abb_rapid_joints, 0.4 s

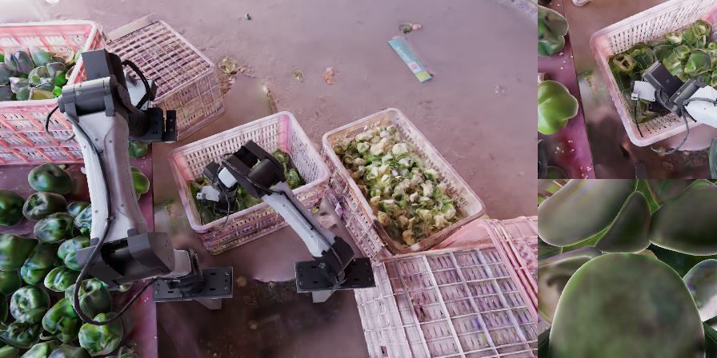R joints 43 157 92 -16 -7 -37, 326 141 150, 4 21 -98, 99 -17 0, 73. L joints 12 78 98 -83 6 12, 280 233 665, 47 -1 -88, -3 -100 -1, 98. Camera -180 -18 1202, 51 -1 -86, -6 -100 -2
T_ROB_R: MoveAbsJ [43.1,156.6,92.4,-15.8,-7.4,-36.7], vmax, fine, tool0;
T_ROB_R: g_MoveTo 72.7;
T_ROB_L: MoveAbsJ [12.1,77.5,98.5,-83.3,5.9,12.0], vmax, fine, tool0;
T_ROB_L: g_MoveTo 98.2;

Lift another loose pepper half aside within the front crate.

T_ROB_R: MoveAbsJ [31.2,152.8,83.4,-10.6,-9.8,-48.8], vmax, fine, tool0;
T_ROB_R: g_MoveTo 67.3;
